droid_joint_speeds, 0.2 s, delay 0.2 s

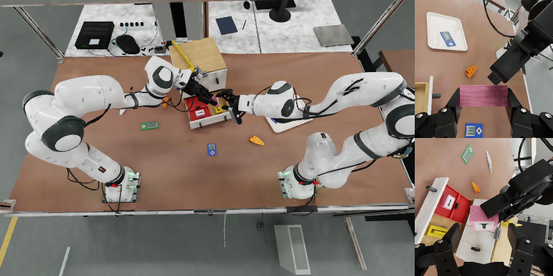R joints 96 -35 -44 -148 -96 166 -9, 296 -63 374, 48 69 -54, 37 40 84, 71. L joints -33 -5 -17 -126 -74 134 73, 308 -32 363, -20 -81 -55, -90 -7 43, 57. Camera -274 -8 1192, 41 1 -91, -1 -100 -2

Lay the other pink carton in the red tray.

[-0.01, 0.01, 0.01, 0.01, 0.01, 0.00, -0.01, 0.19, 0.00, 0.00, 0.00, 0.00, 0.00, 0.00, 0.00, 0.81]
